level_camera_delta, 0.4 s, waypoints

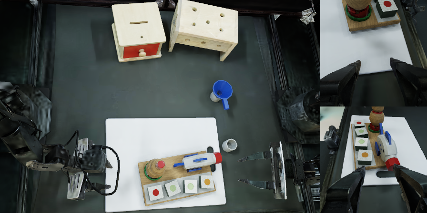R 361 753 89, -93 35 1, -2 -10 99, 46. L -7 811 72, 77 62 -15, -7 -15 -99, 46. Camera 863, 16 93 33, 99 -17 0

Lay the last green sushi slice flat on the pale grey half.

R528472516493487483499 L500500500500500500499
